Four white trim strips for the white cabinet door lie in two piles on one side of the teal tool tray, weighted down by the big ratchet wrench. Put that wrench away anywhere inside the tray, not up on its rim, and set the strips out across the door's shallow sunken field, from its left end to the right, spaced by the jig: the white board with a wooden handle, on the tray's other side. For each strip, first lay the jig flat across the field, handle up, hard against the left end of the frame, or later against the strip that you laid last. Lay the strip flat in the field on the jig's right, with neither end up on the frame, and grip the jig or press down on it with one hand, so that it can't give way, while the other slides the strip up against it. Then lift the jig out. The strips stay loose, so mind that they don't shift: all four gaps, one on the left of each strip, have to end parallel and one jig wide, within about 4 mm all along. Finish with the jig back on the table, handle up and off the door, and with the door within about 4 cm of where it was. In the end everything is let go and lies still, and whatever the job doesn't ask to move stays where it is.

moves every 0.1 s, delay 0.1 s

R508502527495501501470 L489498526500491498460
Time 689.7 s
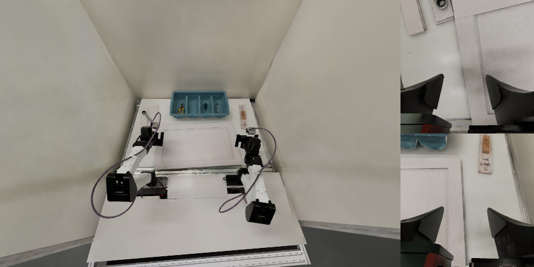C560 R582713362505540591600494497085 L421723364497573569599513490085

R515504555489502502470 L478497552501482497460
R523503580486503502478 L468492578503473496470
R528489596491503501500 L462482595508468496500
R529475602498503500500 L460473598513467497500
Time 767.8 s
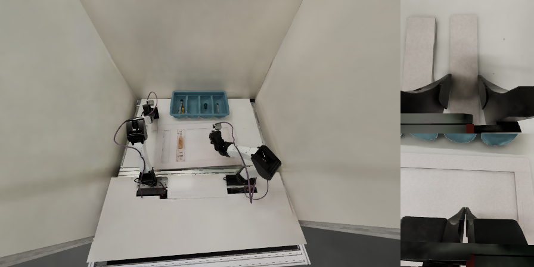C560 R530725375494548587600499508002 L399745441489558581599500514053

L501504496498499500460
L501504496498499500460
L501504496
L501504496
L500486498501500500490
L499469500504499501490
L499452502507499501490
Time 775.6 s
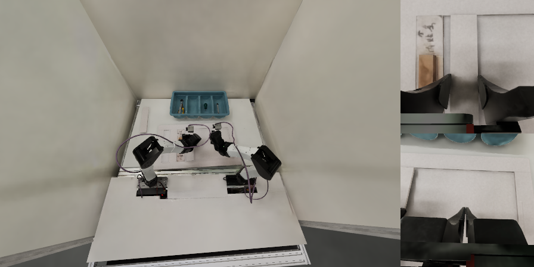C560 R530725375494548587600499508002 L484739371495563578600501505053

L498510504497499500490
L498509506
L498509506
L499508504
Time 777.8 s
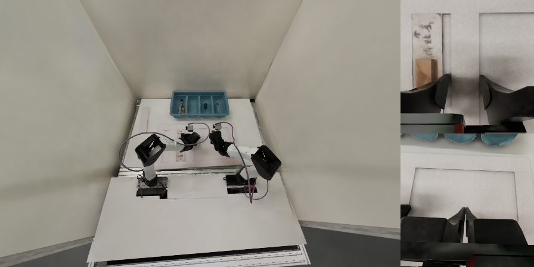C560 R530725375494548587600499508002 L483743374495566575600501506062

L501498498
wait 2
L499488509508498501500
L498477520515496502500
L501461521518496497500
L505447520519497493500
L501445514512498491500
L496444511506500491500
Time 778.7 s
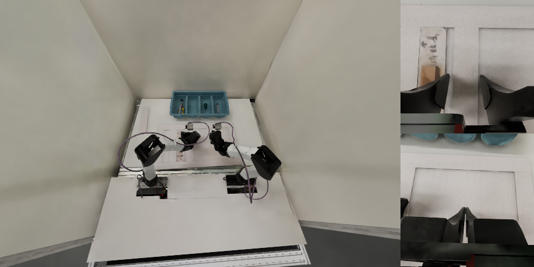C560 R530725375494548587600499508002 L483735378494557582600498509062

R475505489502500500500 L484458507494501494493
R450510478505500500500 L473477502482503499493
R432514473506500501500 L463493496473505503495
R427509477509502503500 L461503488468507505500
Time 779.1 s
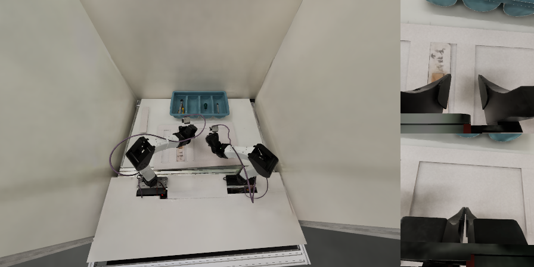C560 R519731367491549587599494514002 L478724382496563578599493511055

R441500493510507506500 L465508483468508505500
R452497503509509507500 L469510481470509504500
R465497508507508506500 L477519483475508503500
R473498509505506505500 L483530485480507503500
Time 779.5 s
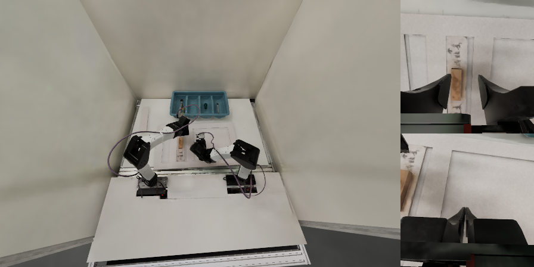C560 R502734365491544590599495512002 L468724381496580560600498509055

R482497508504505503500 L490537487486506502500
R484497506503503503500 L494537491491505501500
R488496505503502503500 L495533494495503500500
R491496504502502502500 L496531497497502499500
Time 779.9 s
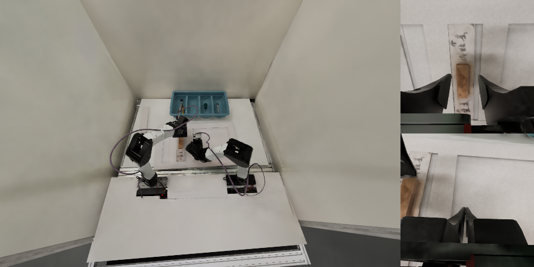C560 R498735366493542591600497509002 L466733377496586550600502505055

R493496503502502502500 L497526500
R493495502 L498521501
R495496502 L498516501
R495496501 L497514500
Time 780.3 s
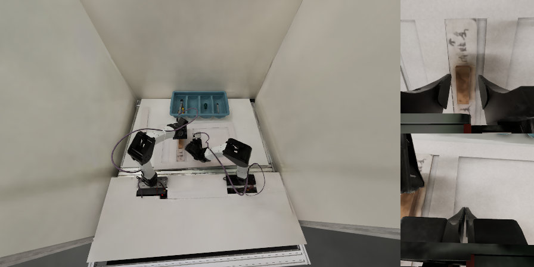C560 R497735367493542591600498508002 L466737378497587550600501505055

R496496501 L497513499
R495496501 L496512498
R496497501 L496511498
L495511497
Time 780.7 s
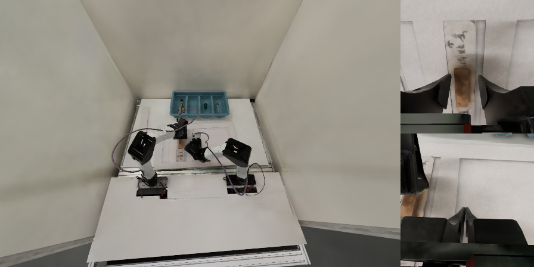C560 R495734367493540591600499508002 L466738378497586551600500505055

L495511497
R502501500 L495511496
R502501500 L496509496
R501501499 L499505498
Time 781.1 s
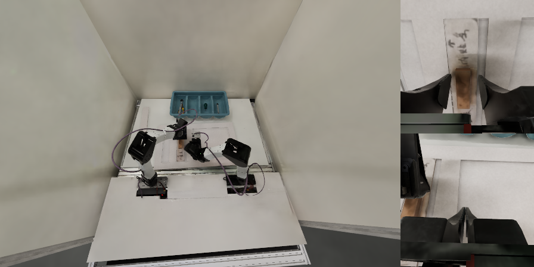C560 R495734367494540592600499507002 L465740377497587549600501505055

R501501500
hold
hold
hold
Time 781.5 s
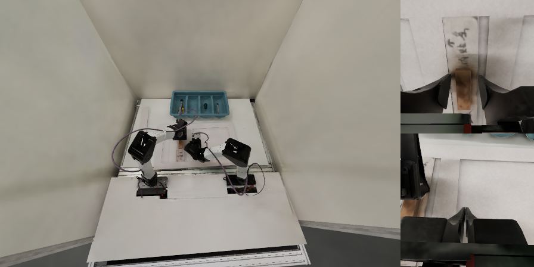C560 R496734367494540591600498507002 L465741378498587550600500504055

hold
R499506502 L498500499500500501488
R497511504 L498500499500500501488
R496516506 L498500500500500501491
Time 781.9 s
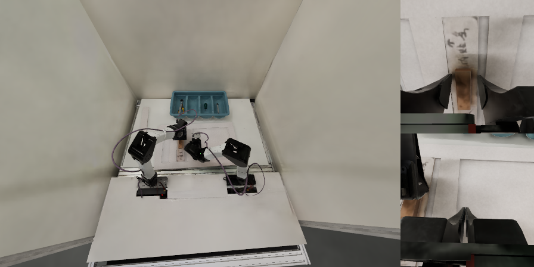C560 R496737367495541591600497507002 L465741377498587549600500504044

R494516508 L498499500
R492511509 L498499500
R491507509501499503500 L498499500
R492503509501499503500 L498499500
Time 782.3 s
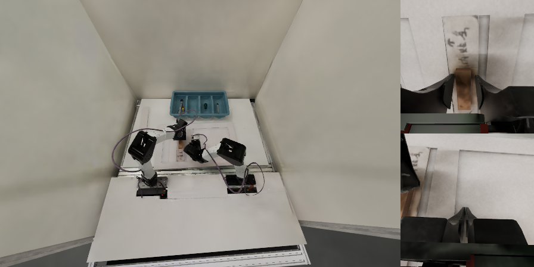C560 R495742367495541591600496507002 L465741377498587549600500504043

R493501508501499503500 L498499500
R495499507
R497499506
R498499506
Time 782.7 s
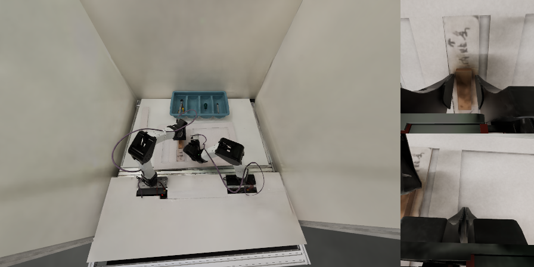C560 R494742368495540591600497507002 L465741377498587549600500504043

R498499506
R498499505
R498500504
R497500502
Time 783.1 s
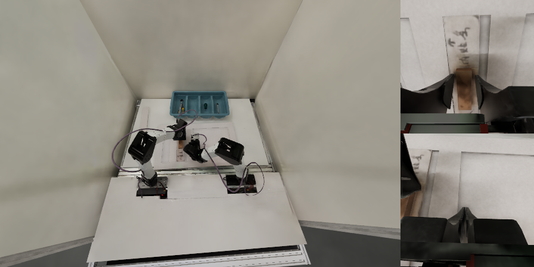C560 R494742369495540591600498507002 L465741377498587549600500504043

R497500501
hold
hold
hold
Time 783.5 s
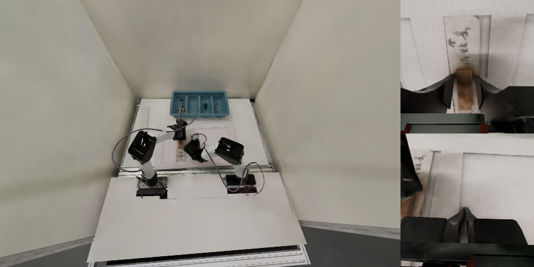C560 R493742370493540591600498508002 L465741377497587549600501504043

hold
hold
L500499500500500500460
L500499500500500500460
L500499500500500500471
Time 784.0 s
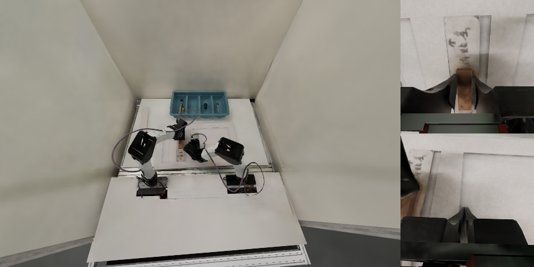C560 R493742370493540591600498508002 L465741377497587549600501504029

L500499500500500500472
L500499500500500500472
L500499500500500500472
hold
hold
L500500500
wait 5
R501500499500500500540
R501500500500500500540
R501500500500500500538
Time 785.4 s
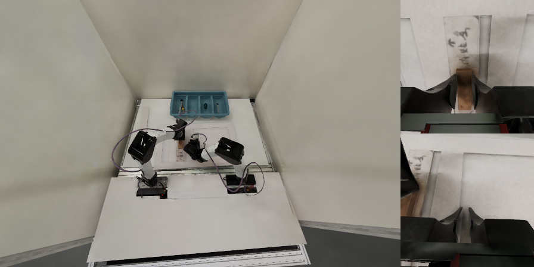C560 R493742370493540591600498508041 L465741377497587549600501504029

R500500499500500500512
R500500499500500500507
hold
hold
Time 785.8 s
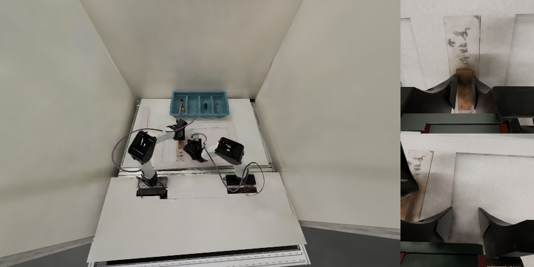C560 R493742370493540591600498508050 L465741377497587549600501504029

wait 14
R501500500500500500505
R501500500500500500505
hold
hold
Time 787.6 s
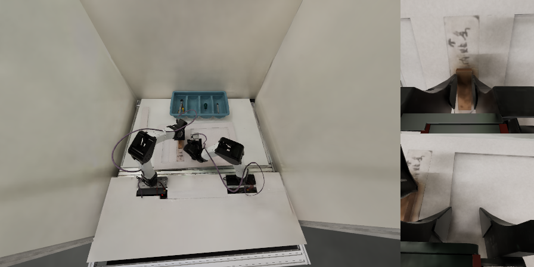C560 R493742370494540591600498508054 L465741377497587549600501504029

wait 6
R502492504504503500500 L502488502503500498490
R505484509509506500500 L503476504506500496490
R514473510511507501500 L504464506510500494490
R522465509512508500500 L505456509512500493490
R540461504508506500500 L505460509511500493490
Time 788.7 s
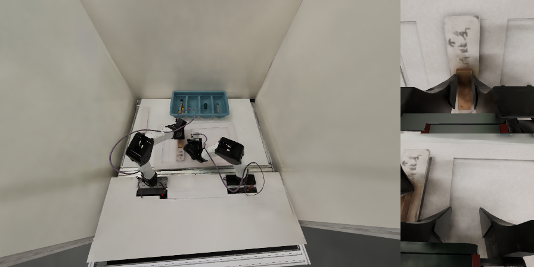C560 R496738371497535594600498505054 L465732378501583556600496504029

R551455502506505500500 L505467508510500494490
R568462506501503501500 L531486501501500498490
R577473510498501500500 L558499495494501502490
R584490511493498498460 L581509491489501504490
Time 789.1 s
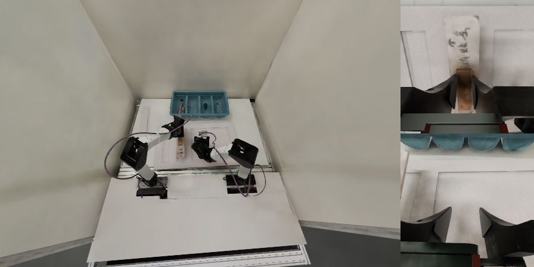C560 R514726372500532595600501499054 L468727379502581558600496504029

R583499510490494496460 L594516487487500504490
R577502509489491496461 L570522487487497504490
R571504507488488496489 L547522491489494504490
R556508503488487496494 L519518498492493503490
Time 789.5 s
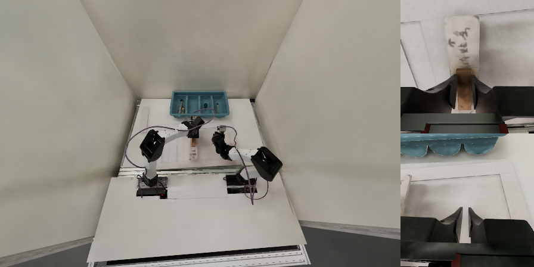C560 R544723377503538592600503495003 L495732376502588548600500498029

R543511500488486495500 L506515504496494502490
R524513496490486496500 L501511505498496500490
R515513495491487496500 L501508507500497499490
R506511495493489497500 L502507508500497499490
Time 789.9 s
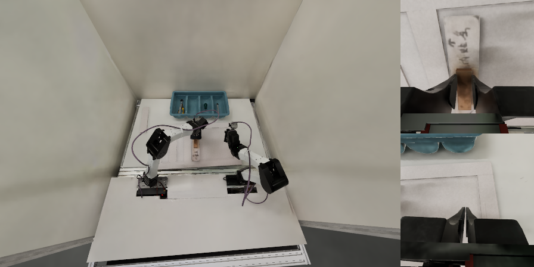C560 R558724378499546589600501501003 L495735376498590544600502501029

R502508496495491498500 L502508507
R499505497497493499500 L504508505
R498502499499495499500 L505508505
R498501499500496499500 L505508504
